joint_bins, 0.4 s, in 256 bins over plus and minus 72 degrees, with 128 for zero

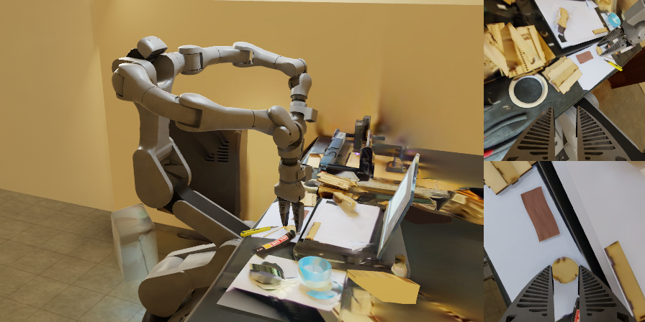R joints -6 -30 -90 -73 24 -64 58, 590 -157 18, 4 8 -100, 91 -42 0, 47. L joints -9 73 100 -94 -86 62 -34, 494 222 123, 8 -57 -82, -50 -73 46, 40. Camera 958 -1669 818, -32 88 -34, 94 34 0

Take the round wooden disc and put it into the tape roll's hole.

126 117 136 115 134 140 129 75 133 113 126 140 80 132 166 70
